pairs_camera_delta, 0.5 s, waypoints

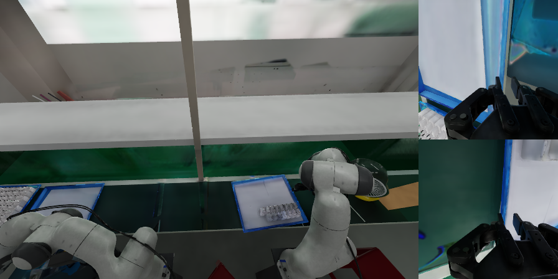R 615 363 1159, -47 54 69, -88 -24 -42, 24. L -1071 595 961, -4 30 95, 6 95 -30, 24. Camera 1142, -1 -69 -72

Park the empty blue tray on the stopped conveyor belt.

R: position x=-7 y=+12 z=+16 rotation rx=-0.1 ry=+1.0 rz=-0.9 grip=+1 | L: position x=-8 y=+5 z=+25 rotation rx=-0.3 ry=-1.2 rz=+0.5 grip=+1
